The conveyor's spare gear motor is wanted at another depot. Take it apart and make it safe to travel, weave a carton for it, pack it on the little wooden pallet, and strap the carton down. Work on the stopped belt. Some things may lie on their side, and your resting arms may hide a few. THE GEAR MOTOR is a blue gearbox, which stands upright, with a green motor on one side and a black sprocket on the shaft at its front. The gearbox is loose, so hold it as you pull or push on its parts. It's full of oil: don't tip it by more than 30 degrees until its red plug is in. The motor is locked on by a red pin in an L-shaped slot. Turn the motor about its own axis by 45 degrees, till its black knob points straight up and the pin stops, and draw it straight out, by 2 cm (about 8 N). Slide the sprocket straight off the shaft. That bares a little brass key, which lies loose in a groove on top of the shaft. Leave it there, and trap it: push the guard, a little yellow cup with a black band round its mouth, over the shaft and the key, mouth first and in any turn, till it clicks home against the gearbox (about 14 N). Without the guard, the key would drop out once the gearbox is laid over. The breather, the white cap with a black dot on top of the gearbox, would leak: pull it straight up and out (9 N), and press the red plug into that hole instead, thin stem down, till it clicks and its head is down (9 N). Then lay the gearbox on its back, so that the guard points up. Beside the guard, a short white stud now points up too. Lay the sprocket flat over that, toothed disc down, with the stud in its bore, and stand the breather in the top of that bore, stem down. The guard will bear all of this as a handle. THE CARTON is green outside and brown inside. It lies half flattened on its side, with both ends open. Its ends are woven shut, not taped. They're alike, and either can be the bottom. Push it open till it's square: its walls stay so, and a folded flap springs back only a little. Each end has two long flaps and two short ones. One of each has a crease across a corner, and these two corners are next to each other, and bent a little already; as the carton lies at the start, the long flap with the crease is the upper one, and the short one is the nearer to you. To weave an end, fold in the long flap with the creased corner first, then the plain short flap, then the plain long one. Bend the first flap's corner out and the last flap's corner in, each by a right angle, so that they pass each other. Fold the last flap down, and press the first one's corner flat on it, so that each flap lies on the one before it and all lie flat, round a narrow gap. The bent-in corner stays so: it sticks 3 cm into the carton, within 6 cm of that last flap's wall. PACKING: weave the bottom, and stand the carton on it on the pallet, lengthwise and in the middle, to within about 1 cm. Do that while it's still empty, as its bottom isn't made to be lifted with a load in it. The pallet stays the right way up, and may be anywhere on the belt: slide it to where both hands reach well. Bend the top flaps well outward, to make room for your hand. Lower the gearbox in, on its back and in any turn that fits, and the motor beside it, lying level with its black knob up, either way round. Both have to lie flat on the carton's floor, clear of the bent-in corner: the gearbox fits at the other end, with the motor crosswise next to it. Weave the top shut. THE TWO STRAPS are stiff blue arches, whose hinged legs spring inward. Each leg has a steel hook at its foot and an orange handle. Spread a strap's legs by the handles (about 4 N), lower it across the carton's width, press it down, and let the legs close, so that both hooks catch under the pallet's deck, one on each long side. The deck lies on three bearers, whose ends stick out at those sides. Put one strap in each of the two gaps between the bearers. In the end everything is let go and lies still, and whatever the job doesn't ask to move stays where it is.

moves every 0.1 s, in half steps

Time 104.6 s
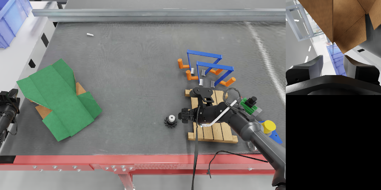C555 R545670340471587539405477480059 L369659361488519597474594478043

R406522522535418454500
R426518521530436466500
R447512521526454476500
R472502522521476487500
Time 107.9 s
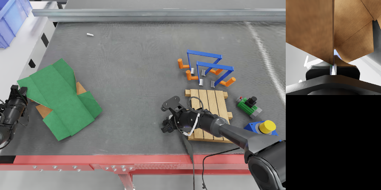C555 R531687345471587541418500443041 L373662370486519597473594478003

R500500500500500500460 L504504500
R500502498498498500466 L504504500
R500502498498500500466 L502504500
R500502498500500500466
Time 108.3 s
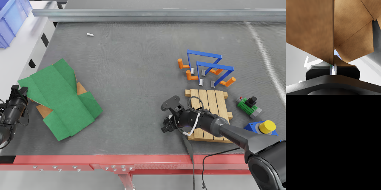C555 R531686345471586541418500443035 L373662370487519597473594478003

L518502505500504498498
L535502512500508498498
R506476496 L549502519500510500498
R512450497498504500490 L555500522500512500498
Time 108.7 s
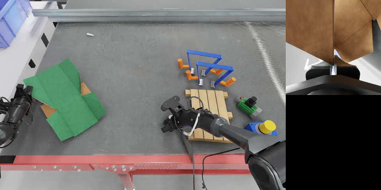C555 R531686344471587540418499443035 L379663372491520598473594479003

R541446491498510500490 L559498524502514500498
R565444494502516500490 L563494524502514500498
R583452493504520500490 L576492529502518500498
R589464486502520500490 L592490534502520500498
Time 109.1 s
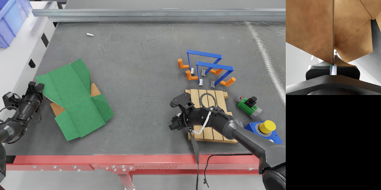C555 R539679343474587541414499449035 L389663376499520598471594481003

R597468480500524500490 L600488537502522500498
R602470475500524498490 L602488535502522498498
R606472469500528500490 L602486533504522498498
R607476465498530500490 L602484531504522498498
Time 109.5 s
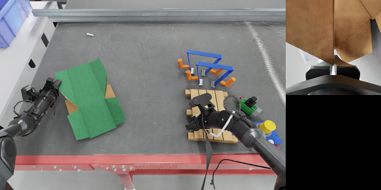C555 R558674338482587545407500464035 L409664382515521597468593485003

R609478459498532502490 L604482529504522498498
R607480455498532502490 L604480527504522498498
R606482449498534502490 L605480523504522498498
R602484445498536502490 L603480521504522498498
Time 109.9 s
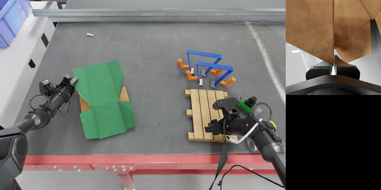C555 R577670331492588548401500483035 L428664386528520594466593490003

R602486443498538502490 L605480519504522498498
R600486442498540502490 L605478517504520498498
R602486445498540502490 L605476515502520496498
R602486449498540504490 L605476513502520496498
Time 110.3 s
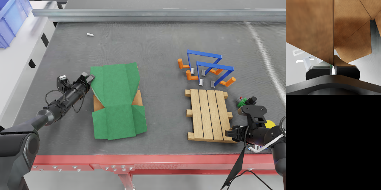C555 R595667321504588548400500507035 L446664389541520589464593495003

R603486457500538504490 L606474511502520496498
R607484465502538504490 L606474509504520496498
R603480481502532502490 L606474507504520496498
R601484493502526502490 L604476505504520496498
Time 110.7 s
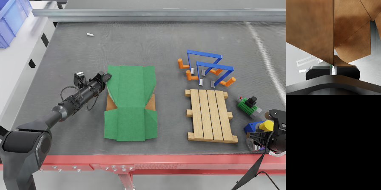C555 R613664315515587547404501528035 L465664390552520583464593500003

R586494504500518504490 L586478504502516496498
R573500511502512504490 L566478504502512496498
R549516513502508504490 L540478505502506498498
R535528512502506504490 L524478506
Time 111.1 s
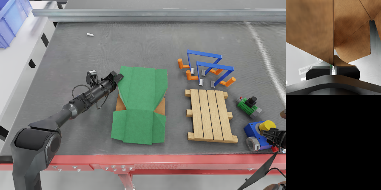C555 R623665316518587546406501535035 L477664390559520578465593503003

R521528509 L510480505502500498498
R514528507 L504482504
R506520504 L498480504
R504512504 L496478504
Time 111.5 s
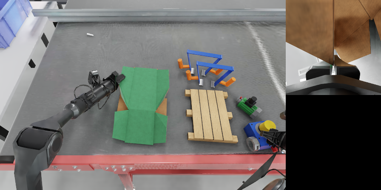C555 R625668316518587546406501535035 L478665390560521577465594502003

R504506504 L496476504
R504506504 L496476504
R504506504 L496474504
R504506504 L496476504
R502504504 L496478504
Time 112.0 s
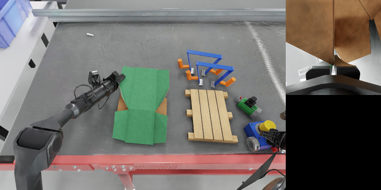C555 R625668316518587546407500536035 L479665390560521577465594502003

L496480502
L496482502
L498484502
L498488502
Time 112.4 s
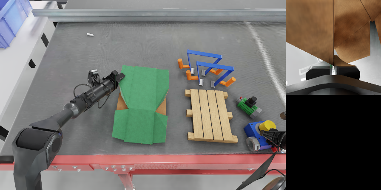C555 R625669317517587546407499536035 L478663390559520578465594503003

L498494500
hold
hold
hold
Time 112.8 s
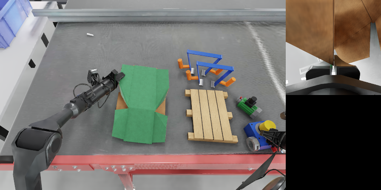C555 R625669317517587546407499536035 L478663390559520578465594503003

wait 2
R502504500
R502508500
R502514500
R500518498
R498520498
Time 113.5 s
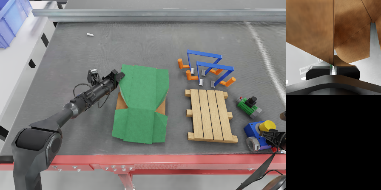C555 R626670317518587546407500536035 L478662390559520578465594503003

R498520498
R498514498
R498510498
R498506498
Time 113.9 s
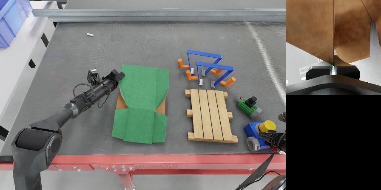C555 R625672317517587547407499536035 L478662390559520578465594503003

R500506498
R500506498
R498506498
R500506498
R500504498
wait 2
R504496500500500498517 L500510502
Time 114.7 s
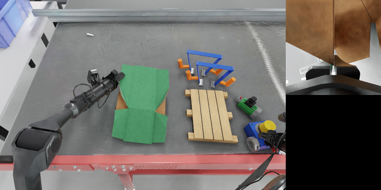C555 R625672317517587547407499536036 L478662390559519578465594503003

R506490502502500496517 L500520502
R506492502502500496515 L500526502500500500538
R502492502 L500534502500500500538
R498470500 L500534500498500500527
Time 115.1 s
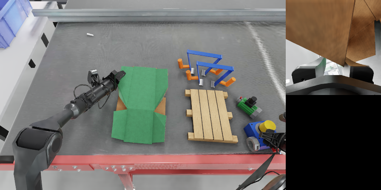C555 R627671317519586547407501537052 L478663390559518578466594504034

R496448498 L500528500498500502509
R492424495 L498520500
R488408493 L492518497
R474412502 L472512492498496502500
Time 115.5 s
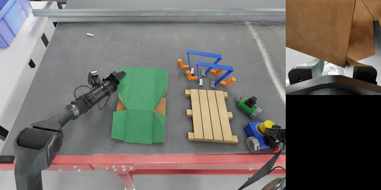C555 R627662317519586547407501537052 L478665390560518578466594504038

R459422513502500500500 L457506487500494502500
R433436538508502503500 L443494484502490504500
R414446557512504505500 L441482482506488504500
R399454576519506509500 L452468465513486519500
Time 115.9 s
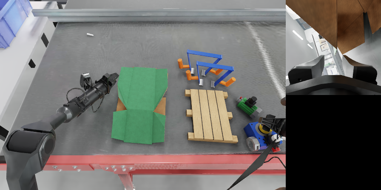C555 R616654324517585549407497537052 L469663387554518582464593503038

R396456587525510510500 L465458450520484533500
R395458599533512512500 L483456427523486544500
R395460603537512514500 L498462414521488545500
R393466603539508517500 L517476399517494543500
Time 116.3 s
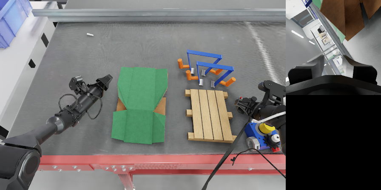C555 R600651337513580558410486540052 L465654377545517588448585510038

R393476605539506521500 L527488392513496539500
R391484605539502523500 L540506386510500537500
R389486605540500525500 L547518387508502535500
R385486603534496526500 L557538390505506538500
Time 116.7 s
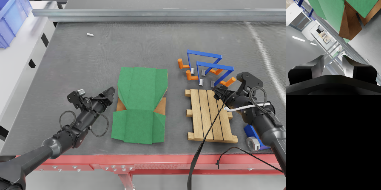C555 R579653355504570571416465540052 L470649355540517590432571516038

R383484603530494530500 L563552392503508540500
R381486598532488532500 L569568396501512544461
R381482596538486535500 L571578402501514548461
R373482596542486537500 L572592409498516554475
